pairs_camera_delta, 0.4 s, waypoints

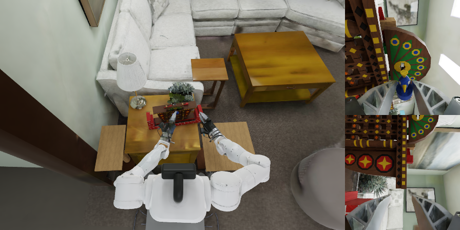R 214 -7 1339, -49 -76 43, -1 -49 -87, 37. L 23 -10 1309, 34 -90 27, 0 -29 -96, 21. Camera 1389, -1 -50 -87

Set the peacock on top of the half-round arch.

R: position x=+0 y=+0 z=+0 rotation rx=+0.1 ry=-0.1 rz=+0.1 | L: position x=-1 y=-6 z=+5 rotation rx=+0.1 ry=-0.9 rz=-0.6 grip=-21
